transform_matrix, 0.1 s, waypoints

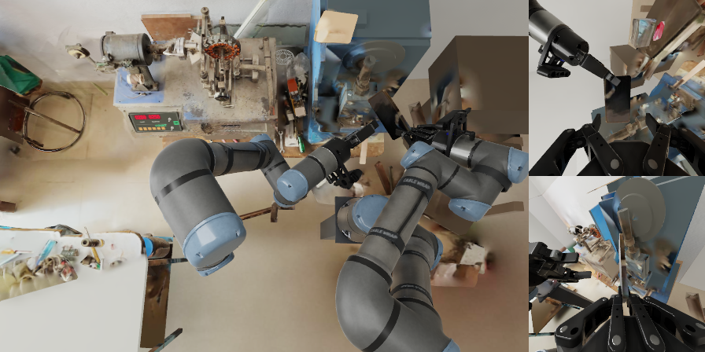R 242 -355 456, 49 61 -62, 59 -75 -28, 10. L 239 -251 480, 64 -71 -30, -2 37 -93, 87. Camera -113 -9 1434, 21 5 -98, 4 -100 -4
right matrix: 0.642 0.594 0.485 0.242 0.234 -0.754 0.614 -0.355 0.730 -0.280 -0.623 0.456; gripper: 0.010
left matrix: -0.772 -0.020 0.635 0.239 -0.595 0.372 -0.712 -0.251 -0.223 -0.928 -0.299 0.480; gripper: 0.087

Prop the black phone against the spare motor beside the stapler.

right matrix: 0.683 0.474 0.555 0.272 0.177 -0.845 0.504 -0.452 0.708 -0.246 -0.662 0.409; gripper: 0.000
left matrix: -0.774 -0.015 0.633 0.239 -0.593 0.370 -0.715 -0.251 -0.223 -0.929 -0.295 0.481; gripper: 0.088
